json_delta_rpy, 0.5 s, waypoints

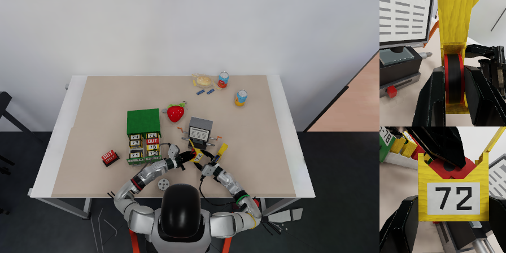R 322 -57 100, 62 79 -2, 61 -46 65, 62. L 322 -25 127, 51 -86 -9, -78 -50 38, 17. Camera -108 -15 1107, 51 1 -86, 5 -100 2

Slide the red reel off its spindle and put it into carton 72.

{"right": {"position": {"x": 0.3, "y": 0.0, "z": 0.2}, "grip": 0.70}, "left": {"position": {"x": 0.8, "y": -0.5, "z": 1.7}, "rotation": {"roll": -0.1, "pitch": -0.3, "yaw": 0.1}, "grip": 0.33}}
